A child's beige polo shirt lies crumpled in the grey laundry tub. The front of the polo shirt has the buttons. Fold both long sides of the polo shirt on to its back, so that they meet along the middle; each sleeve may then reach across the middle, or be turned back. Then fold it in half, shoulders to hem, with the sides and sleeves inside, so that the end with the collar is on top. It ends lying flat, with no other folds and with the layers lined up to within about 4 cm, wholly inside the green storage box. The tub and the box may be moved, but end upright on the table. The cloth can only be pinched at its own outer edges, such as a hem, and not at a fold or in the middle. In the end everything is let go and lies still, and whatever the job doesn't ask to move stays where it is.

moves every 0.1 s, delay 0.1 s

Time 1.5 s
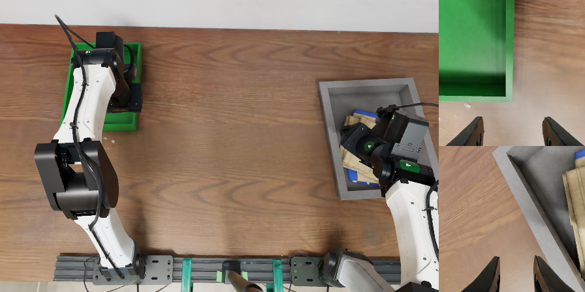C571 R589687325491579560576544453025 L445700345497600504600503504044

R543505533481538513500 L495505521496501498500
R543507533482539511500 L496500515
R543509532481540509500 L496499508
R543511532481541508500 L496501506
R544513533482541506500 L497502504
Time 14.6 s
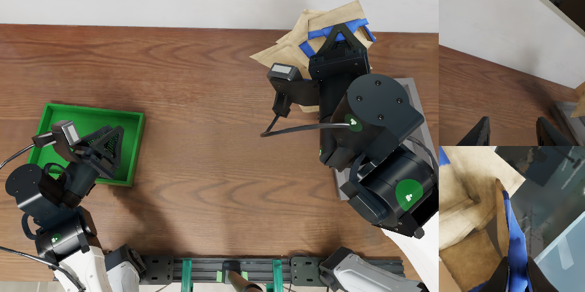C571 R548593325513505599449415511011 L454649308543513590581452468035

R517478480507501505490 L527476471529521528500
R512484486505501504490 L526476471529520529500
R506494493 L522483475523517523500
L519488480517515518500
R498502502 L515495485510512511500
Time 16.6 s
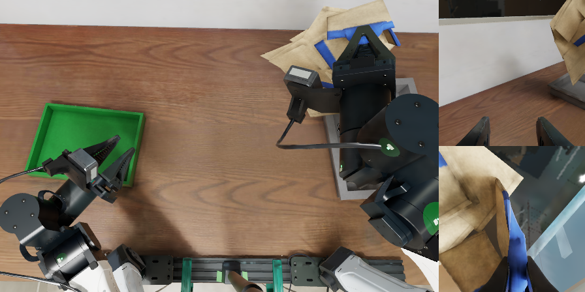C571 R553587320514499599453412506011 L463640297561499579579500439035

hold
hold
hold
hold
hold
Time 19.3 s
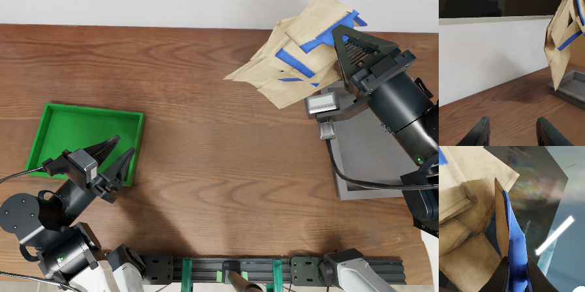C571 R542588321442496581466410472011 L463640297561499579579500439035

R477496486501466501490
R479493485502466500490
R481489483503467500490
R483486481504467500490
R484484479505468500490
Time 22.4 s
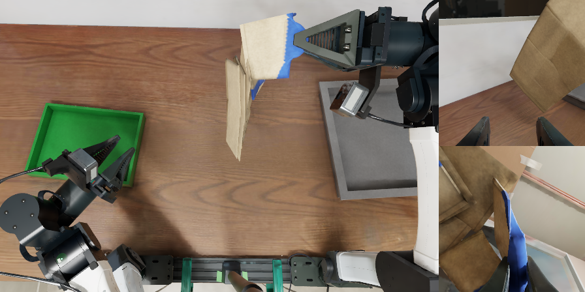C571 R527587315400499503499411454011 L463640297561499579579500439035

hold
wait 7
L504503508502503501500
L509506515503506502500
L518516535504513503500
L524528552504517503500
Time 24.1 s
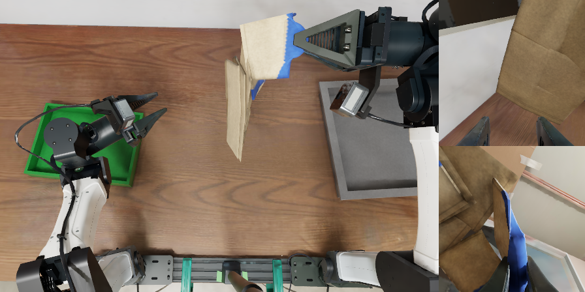C571 R527587315400499503499411454011 L479651330588494548548523415035

L541526558515526506500
L540529554514526506500
L540530550512526505500
L532525535509522504500
L524524523501517503500
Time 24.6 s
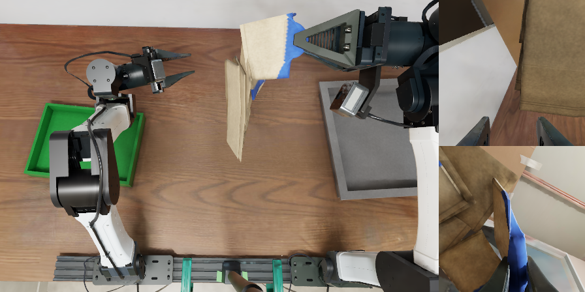C571 R527587315400499503499411454011 L493658355599493515517552416035

L515518509493510503500
L509513503490506502500
L507509499494503501500
L507507498497502500500
L507508499497502500500
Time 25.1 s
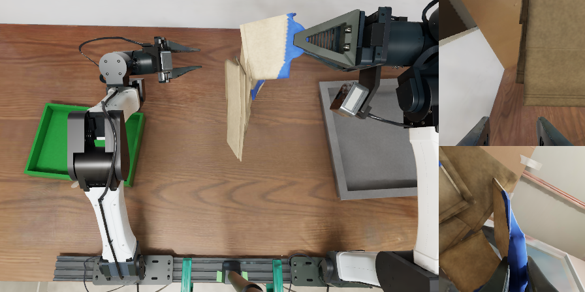C571 R527587315400499503499411454011 L495661358600496508509549413035

L507508499498502500500
L506508499
L503507500
L501505501
L500502501
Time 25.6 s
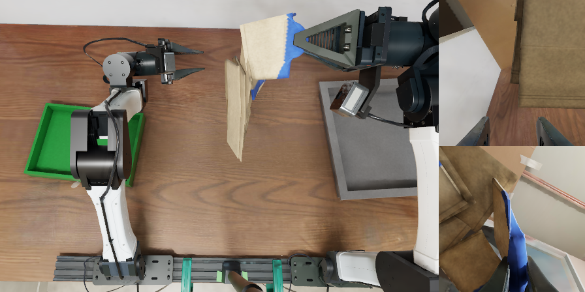C571 R527587315400499503499411454011 L497662357600496506508547412035

hold
hold
hold
hold
hold
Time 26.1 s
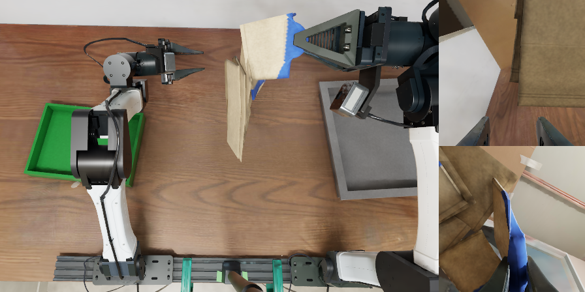C571 R527587315400499503499411454011 L497663358600496506508547412035

L504500499
L509500498499500500500
L520499495
L526494490504499499500
L522484488512498499500
L518479491512497499500
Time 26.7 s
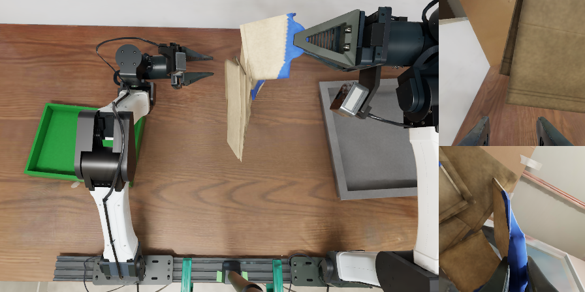C571 R527587315400499503499411454011 L505667357600497503504537407035

L514482494509496499500
L513486495507496499500
L512487494506497499500
L510487495505497499500
L507486496505497499500
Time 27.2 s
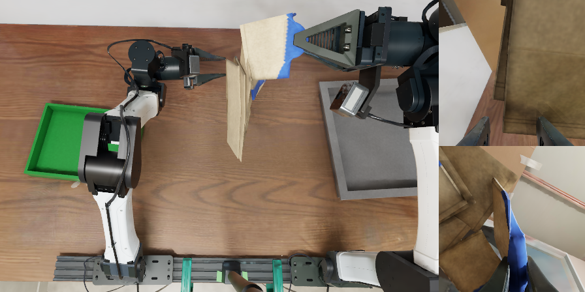C571 R527587315400499503499411454011 L511666356600496504505541409035

L507486496504497500500
L506486496504497500500
L506484496506497499500
L505483496506497499500
L502484496505498499500
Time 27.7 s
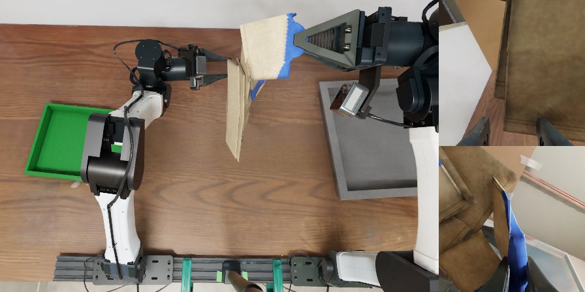C571 R527587315400499503499411454011 L514667356600496505506540409035

L500485496504498500500
L499485496504498500500
L499484496505498499500
L499482496506498499500
L499487496503498500500
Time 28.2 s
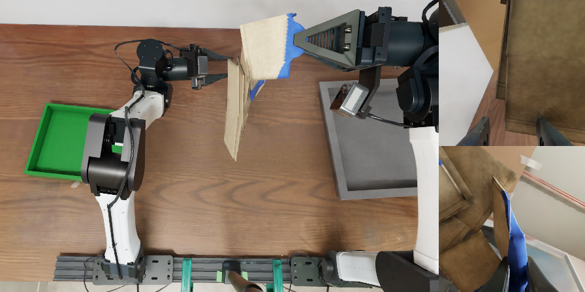C571 R527587315400499503499411454011 L514664356600496506507543410035

L499494497
hold
L500504500
L500504500
L500503500
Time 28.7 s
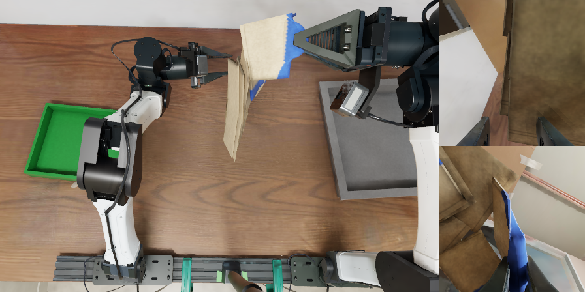C571 R527587315400499503499411454011 L514662355600496507508545411035

L500503500
hold
hold
hold
L500501500500501500464
L500501500500501500464
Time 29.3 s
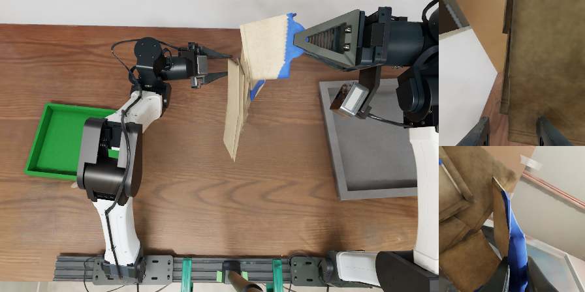C571 R527587315400499503499411454011 L514662355600496507508544411012

L500501500500501500488
L500501500500501500489
L500501500500501500489
hold
hold
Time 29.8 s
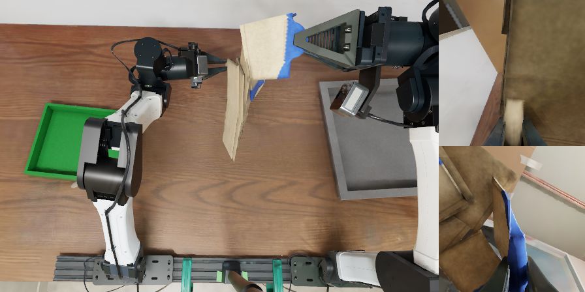C571 R527587315400499503499411454011 L514662355600496507508545411012

hold
hold
hold
hold
hold
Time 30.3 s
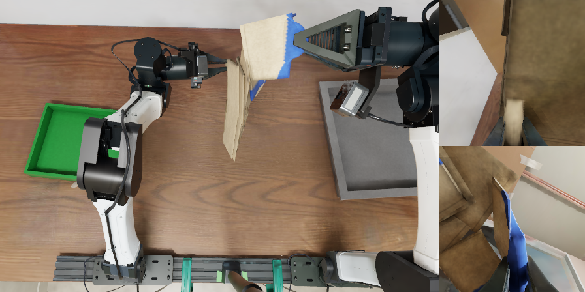C571 R527587315400499503499411454011 L514662355600496506508545411012

hold
L500501502
hold
hold
hold
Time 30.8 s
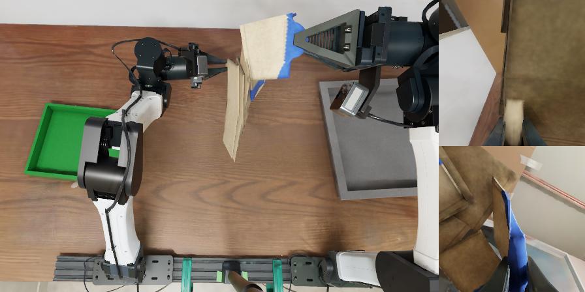C571 R527587315400499503499411454011 L514662355600496506507544411012

hold
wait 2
R502500500500503500490 L497500503501497500490
R503500501500506500490 L495499507501495500490
R505500501500512500490 L488496516504489500490
R508498502502519500490 L482493524506483500490
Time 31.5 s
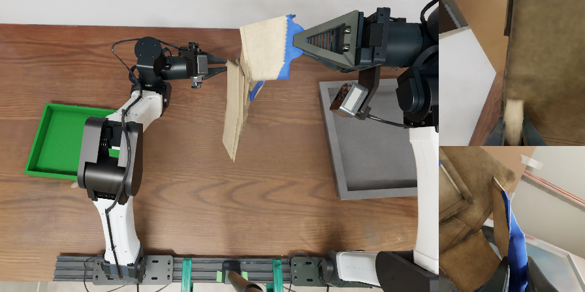C571 R528588316400499505498410457011 L514663356600496507508543410012

R511497502503524500490 L475488529509477500490
R513497504503527500490 L469484532511474501490
R514499508502528500490 L467480528512473502490
R515501511500529500490 L466476523513472502490
R516503512500530500490 L465475518514472503490
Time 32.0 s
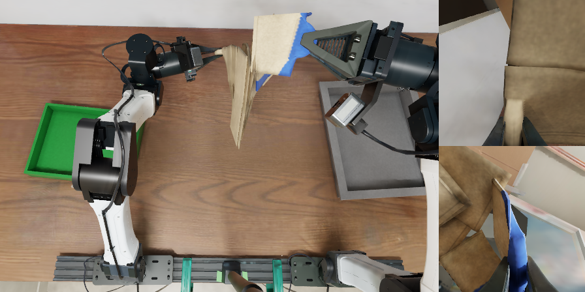C571 R531587315406499533486411457011 L506662366595496532530549418012

R516503512500530500490 L464477515512472503490
R516502511501530500490 L463479510511472504490
R515502511500529500490 L463480506510471505490
R516503511500530499490 L463479501510471506490
R517503511500530499490 L463478498510471506490
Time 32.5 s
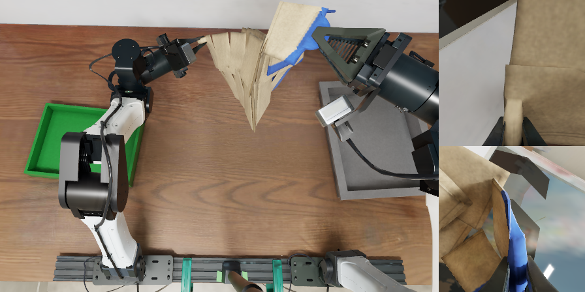C571 R535587318422500562472411465011 L495657370581495558550559436012

R518503511501531500490 L463478492510471506490
R520503511501531500490 L464480488508471507490
R522504511500532500490 L466481483508471507490
R523503511500532500490 L468480479508471508490
R524504510500532500490 L472481473507471508490
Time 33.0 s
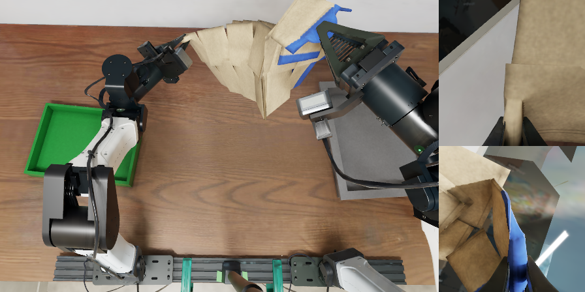C571 R538587321445500584462411474011 L484651365559494580562567459012

R526504510500533500490 L476482468506471508490
R527504508500533500490 L481482463506472509490
R528503508500533499490 L481483460506471509490
R524503506500526499490 L482489472505477507490
R523503506500525499490 L483491471504478507490
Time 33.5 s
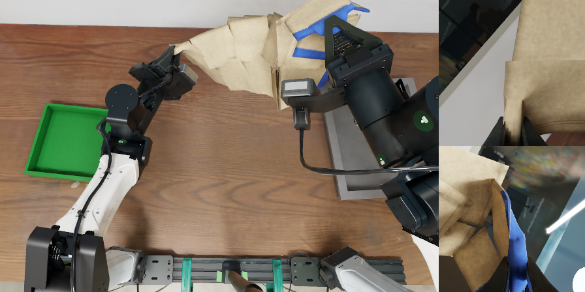C571 R542587323474500597455411488011 L482642351536492593564575482012

R520502506500524500490 L486496469501477507490
R518501505500521500490 L489496468501480507490
R517498504501519501490 L487490470503480506490
R516494501502517501490 L485494473502481505490
R514491498503515502490 L487499475500483505490
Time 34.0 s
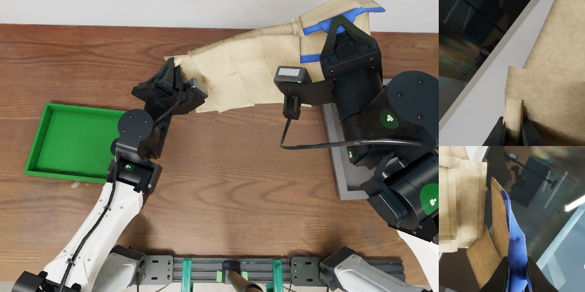C571 R546590326496503600451413501011 L482639341519492598562579494012

R513490497504513502490 L487500478500485504490
R511490497503511502490 L487501481500487504490
R509492498503509502490 L488503484500489504490
R507493498502508502490 L488504486500490504490
R506494498502507501490 L490504486500491503490
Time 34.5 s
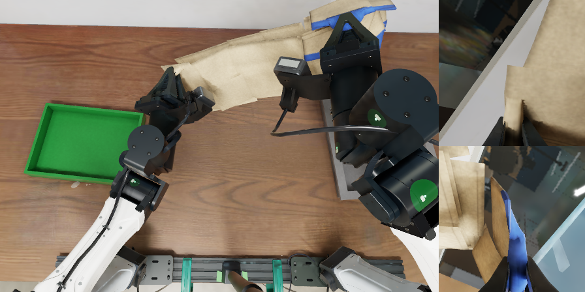C571 R549589327507502600452413505011 L482637335509491599559580502012

R506493498502506501490 L491504486500492503490
R506493497502506502490 L491503485499492503490
R505492497503505502490 L490504488499493503490
R504493497503504502490 L490504491500494502490
R504494497502503502490 L491504493500495502490
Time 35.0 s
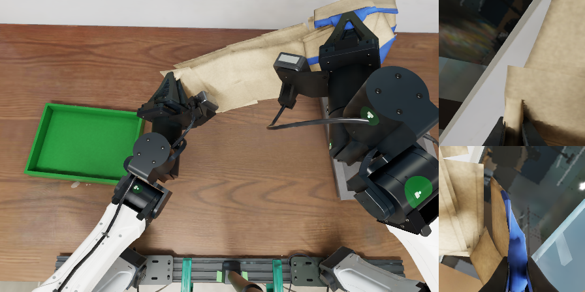C571 R550589327512501599452412507011 L482636332504492600558581505012

R503495497502502501490 L492505493500496502490
R502495497 L493505493500497502490
R502495497 L493505494500497502490
R501497498 L494502495
R501498498 L496500497
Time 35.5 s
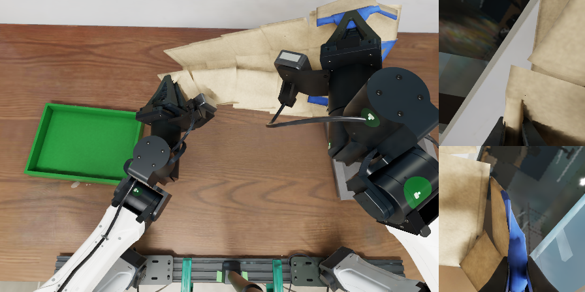C571 R550588327514500599453412507011 L480638331501492600556582506012

R501498498 L498500498
R501498499
hold
hold
hold
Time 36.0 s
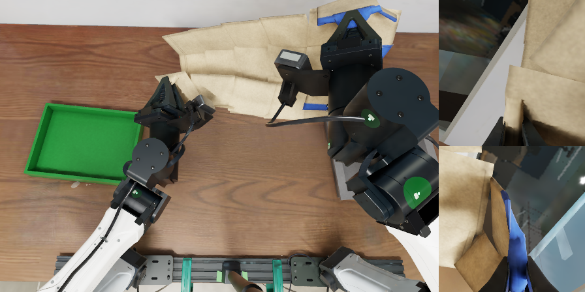C571 R550588326514500599453412507011 L480638330500492600556583507012

hold
hold
hold
hold
hold
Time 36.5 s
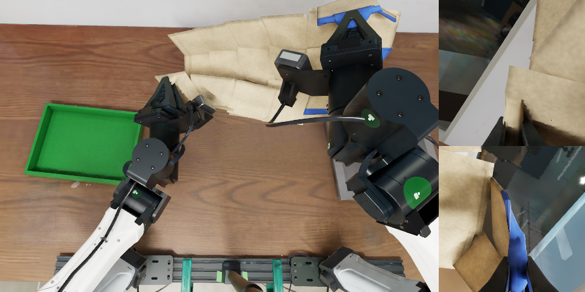C571 R550588326514500599453412506011 L480638330500492600556583507012

hold
hold
hold
hold
hold
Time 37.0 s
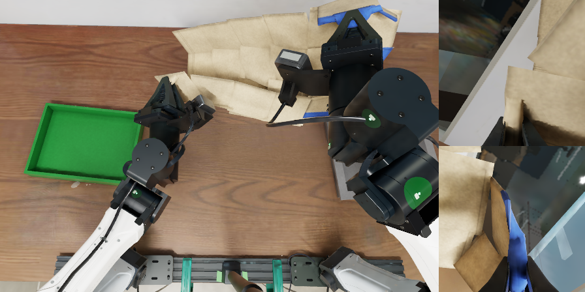C571 R550588326514500599453412506011 L480638330500492600556583507012

hold
hold
hold
hold
hold
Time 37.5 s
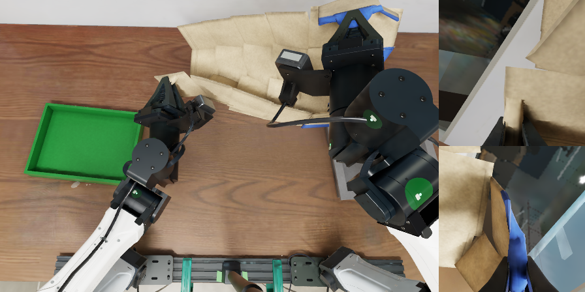C571 R550587326514499599453412506011 L480638330500492600556583507012

hold
hold
hold
hold
hold
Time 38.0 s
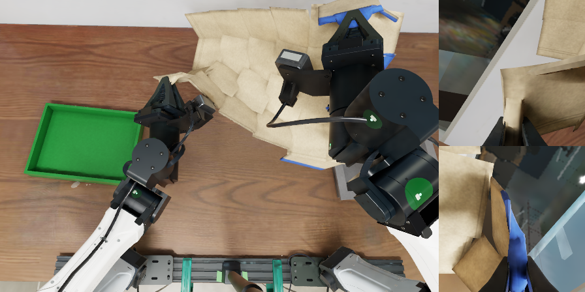C571 R550587326514499599453412506011 L480638330500492600556583507012

hold
hold
hold
hold
hold
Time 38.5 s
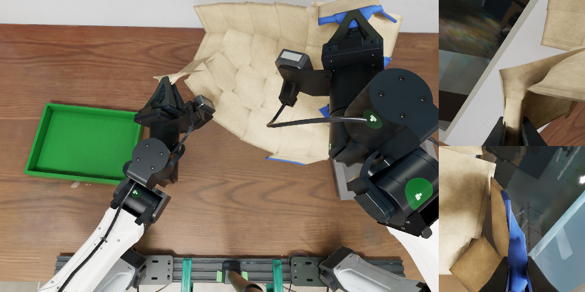C571 R550587326514499599453412506011 L480638330500492600556583507012

hold
hold
hold
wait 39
L503504497499500499490
L506508493
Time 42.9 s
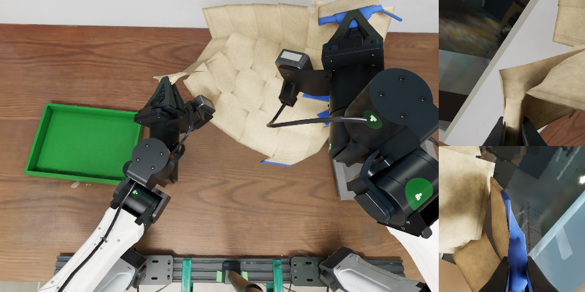C571 R550587326514499599453412506011 L480638330501492600556583506012

L513517486498501499490
L515524481498499498490
L510521485498498498490
L508522485497496498490
L510524483497496498490
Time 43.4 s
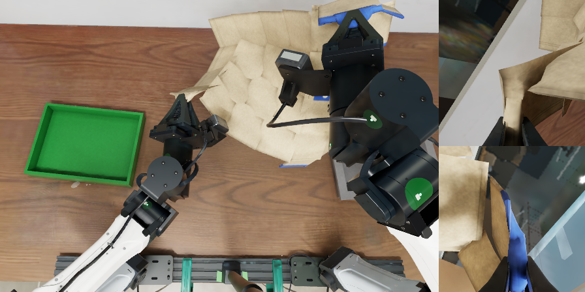C571 R550587326514499599453412506011 L488645323506494600558581502012

L510523484497496498490
L511526486497496499490
L514530486496495499490
L512529489496496500490
L513531492495495500490
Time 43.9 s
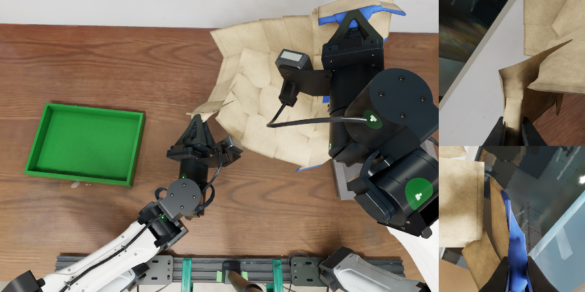C571 R550587326514499599453412506011 L497655316508496600561580499012

L516530493496495499490
L516529494496496500490
L516531496496496500490
L519531497496496499490
L518529498496497500490
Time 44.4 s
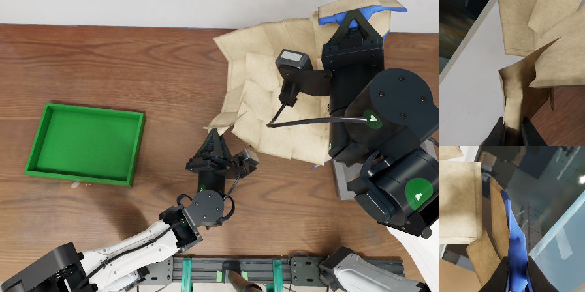C571 R550587326514499599453412506011 L506665313507499600563578496012

L521527500496497499490
L524524502498498497490
L522518503498498497490
L522516505498498497490
L522512507499497496490
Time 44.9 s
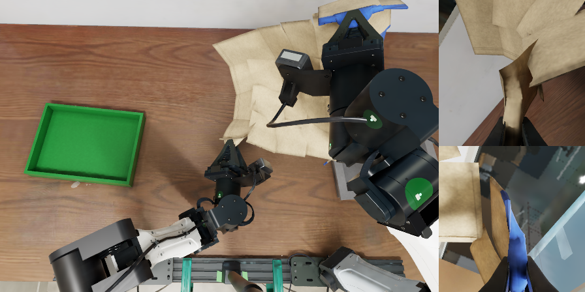C571 R550587326514499599453412506011 L514677312508504600562578492012

L522512508499498497490
L519511508500498498490
L516508508500498497490
L515508508
L513506507
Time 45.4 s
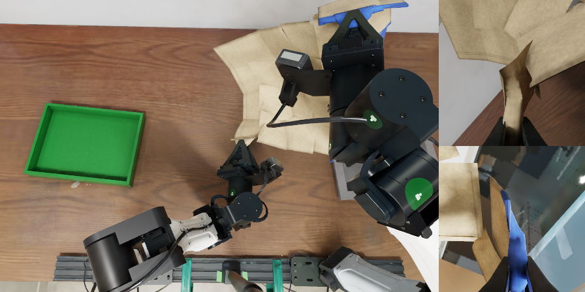C571 R550587326514499599453412506011 L521682314508506600564576490012

L511504507
L510503506
L509504506500499499490
L510504506
L510504506
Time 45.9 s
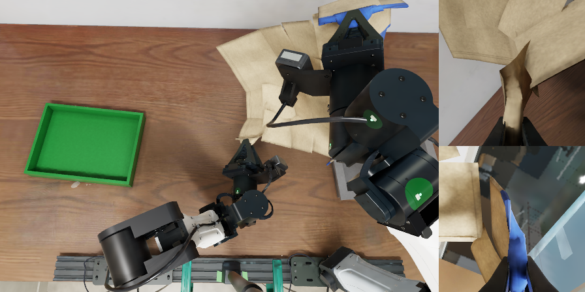C571 R550587326514499599453412506011 L524684315508506599565576490012

L509503505
L507502504
L506500504
L505499504
L505500503
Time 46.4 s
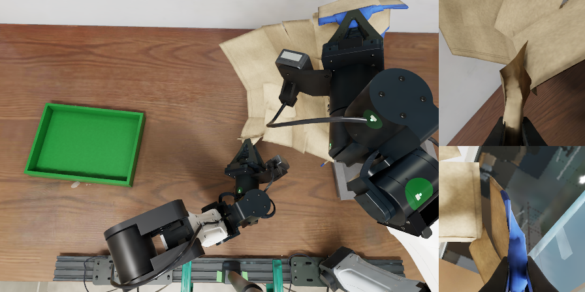C571 R550587326514499599453412506011 L525685316508506600565575490012

L503501502
L501501502
hold
hold
hold
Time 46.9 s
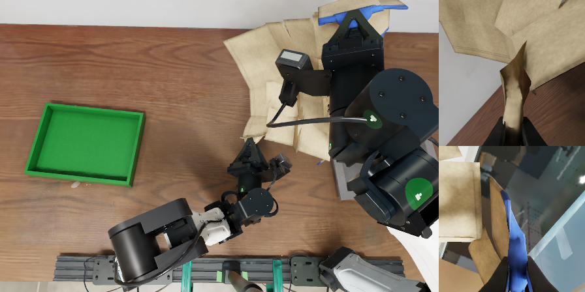C571 R550587326514499599453412506011 L526685316508506600565575491012

hold
hold
hold
hold
hold
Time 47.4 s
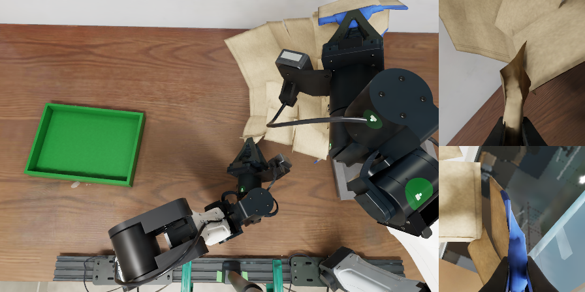C571 R550587326514499599453412506011 L526685317507506600565575491012

hold
hold
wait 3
L500500500499500500523
L500500500499500500523
L500499500500500499516
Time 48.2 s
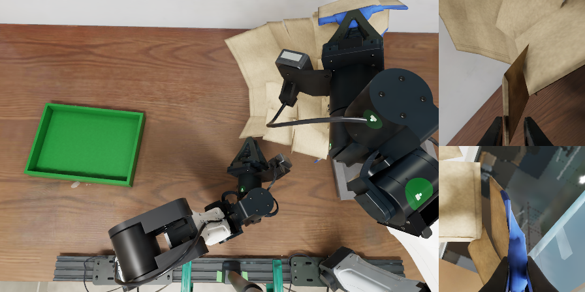C571 R550587326514499599453412506011 L526686317507506600565575491033

L500498500
hold
hold
hold
hold
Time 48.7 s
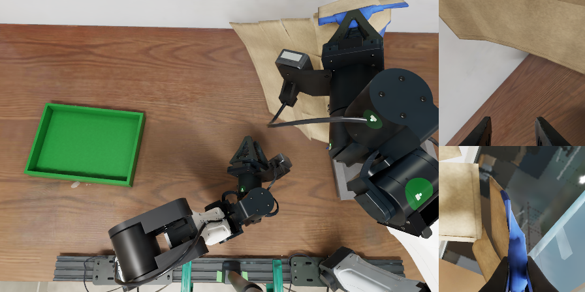C571 R550587326514499599453412506011 L526685317507506600565575491033

L498498494
L497498488
L491494475
L484490464
L483491471
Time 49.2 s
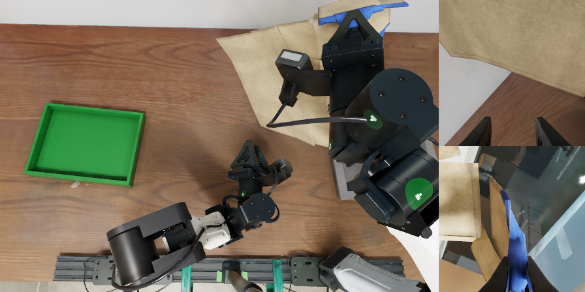C571 R550587326514499599453412506011 L526684310509506599565575489033

L472482480501499499500
L462475485501500499500
L453463487501503497500
L451456491502505496500
L453457493502507496500
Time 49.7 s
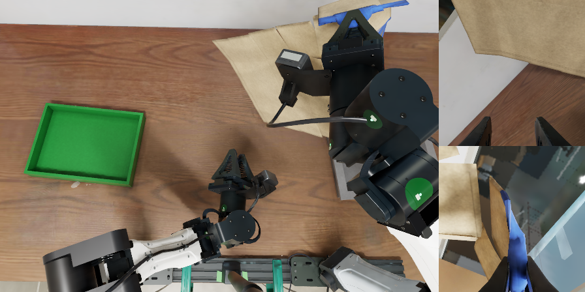C571 R550587326514499599453412506011 L511670303510503599570571491033

L455459495502508497500
L459463495502510498500
L462464495502510498500
L476475496502510500500
L488479496502510499500
